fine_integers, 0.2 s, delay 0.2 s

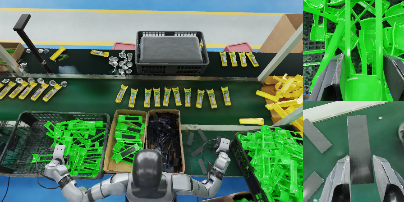R 253 -423 76, 68 -19 -71, -28 -96 -1, 27. L 150 498 142, 59 14 -79, -1 -98 -18, 41. Camera -97 0 1197, 51 1 -86, 3 -100 1
25290,-42331,7631,27891,-4009,11528,2741,15041,49818,14188,-28200,1040,-9282,4144

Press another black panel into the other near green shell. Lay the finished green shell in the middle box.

26265,-40109,9543,28800,-2593,11592,0,19292,47718,15428,-25626,3053,-9476,0
